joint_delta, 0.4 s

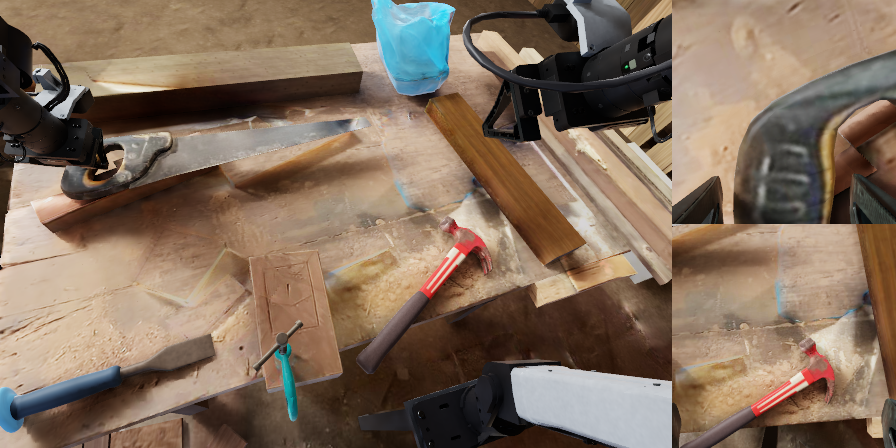R joints -12 77 99 -85 -5 -11, 274 -322 320, 46 0 -89, 1 -100 0, 98. L joints -2 138 120 -57 4 13, 532 254 58, 26 -8 -96, -26 -97 1, 63. Camera 53 1 567, 46 -24 -85, -26 -96 13

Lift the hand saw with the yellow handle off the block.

L498504498501497498499
